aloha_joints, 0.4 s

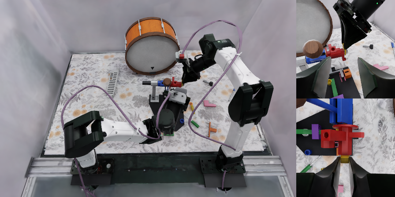R joints 10 111 105 -72 -45 -71, 376 -139 188, 1 71 -70, 100 -4 -3, 14. L joints -74 100 56 53 -52 7, 264 -97 248, 93 -35 9, -35 -94 0, 49. Camera -126 23 853, 51 2 -86, 0 -100 -2
[-1.286, 1.749, 0.972, 0.934, -0.916, 0.122, 0.56, 0.183, 1.945, 1.833, -1.257, -0.783, -1.242, 0.16]

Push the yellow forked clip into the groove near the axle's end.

[-1.286, 1.749, 0.972, 0.934, -0.916, 0.122, 0.56, 0.182, 1.945, 1.833, -1.257, -0.785, -1.242, 0.29]
